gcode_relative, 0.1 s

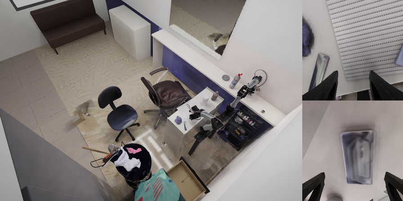R 10 -560 504, 1 -15 -99, -61 78 -12, 89. L 216 206 341, 29 0 -96, -27 -96 -8, 46. Camera -263 1209 2139, 45 -35 -82, -61 -79 0

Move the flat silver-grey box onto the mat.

T1 G91 G1 X0.0 Y0.0 Z0.0 A0.0 B0.0 C0.0 S89.6
T2 G91 G1 X-3.5 Y-23.8 Z1.1 A-1.6 B-1.9 C-4.2 S45.9
